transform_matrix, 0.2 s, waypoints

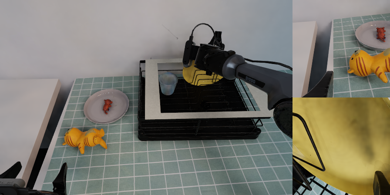R 581 -210 192, 77 -42 -47, 45 -14 88, 18. L 177 307 159, 95 5 -31, 0 -99 -13, 100. Camera 19 34 577, 67 3 -74, 0 -100 -4
right matrix: 0.439 0.455 0.775 0.581 0.895 -0.145 -0.422 -0.210 -0.080 0.879 -0.471 0.192; gripper: 0.018
left matrix: 0.316 0.004 0.949 0.177 -0.126 -0.991 0.046 0.307 0.940 -0.134 -0.313 0.159; gripper: 0.100

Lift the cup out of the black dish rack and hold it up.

right matrix: 0.444 0.446 0.777 0.581 0.893 -0.154 -0.422 -0.210 -0.069 0.881 -0.467 0.194; gripper: 0.019
left matrix: 0.315 0.004 0.949 0.177 -0.125 -0.991 0.046 0.307 0.941 -0.133 -0.312 0.159
